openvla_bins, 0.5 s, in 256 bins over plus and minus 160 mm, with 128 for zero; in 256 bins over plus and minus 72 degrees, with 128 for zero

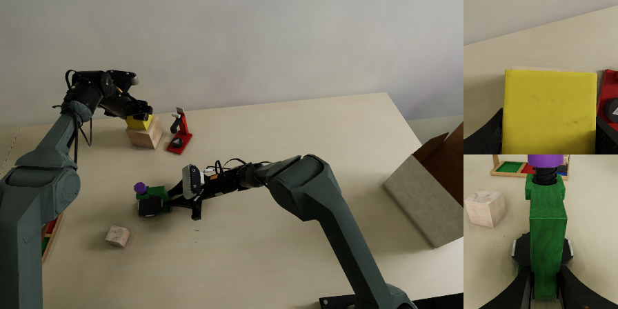R -174 125 749, -93 30 21, -13 -82 56, 22. L -293 -119 808, 7 18 98, 99 14 -10, 58. Camera 723, 0 -57 -82

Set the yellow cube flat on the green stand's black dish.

128 128 128 128 128 128 20 128 128 129 128 128 128 115
